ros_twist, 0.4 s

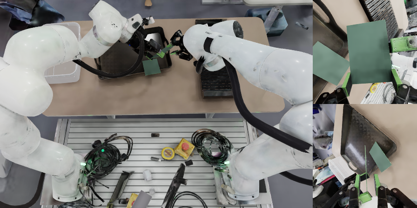R 478 -86 187, 34 61 -72, -60 -45 -66, 29. L 456 -22 157, -19 -70 -69, -35 -61 71, 80. Camera -167 -26 1038, 40 1 -92, -1 -100 -2

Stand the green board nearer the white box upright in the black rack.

right_twist: {linear: {x: 0.010, y: 0.019, z: -0.021}, angular: {x: 0.00, y: 0.00, z: 0.00}}
right_gripper: {position: 0.030}
left_twist: {linear: {x: 0.000, y: 0.000, z: 0.000}, angular: {x: 0.00, y: 0.00, z: 0.00}}
left_gripper: {position: 0.068}
